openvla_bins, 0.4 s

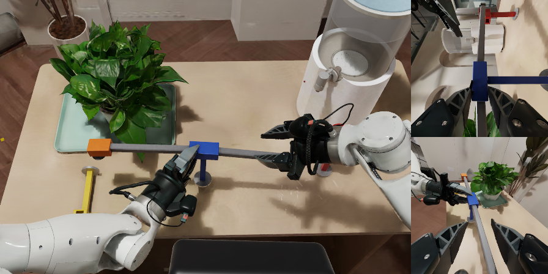R 130 24 867, -77 5 64, 33 -83 46, 45. L -27 34 919, 55 -68 48, -3 56 83, 26. Camera 965, 0 -56 -83

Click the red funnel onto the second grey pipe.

151 138 137 140 147 180 143 129 104 142 127 130 127 0
